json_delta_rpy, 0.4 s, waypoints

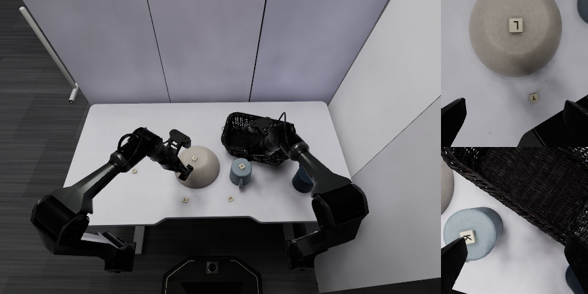R 328 -185 160, 30 11 -95, 33 -94 -1, 99. L 261 122 166, 18 -11 -98, -57 -82 -1, 99. Camera -142 -29 946, 53 -1 -85, -1 -100 0

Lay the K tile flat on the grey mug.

{"right": {"position": {"x": 9.7, "y": -24.7, "z": 7.9}, "rotation": {"roll": 0.0, "pitch": -0.2, "yaw": -4.5}, "grip": 1.00}, "left": {"position": {"x": -6.4, "y": 5.5, "z": -3.0}, "rotation": {"roll": 0.6, "pitch": 1.0, "yaw": 0.0}, "grip": 1.00}}
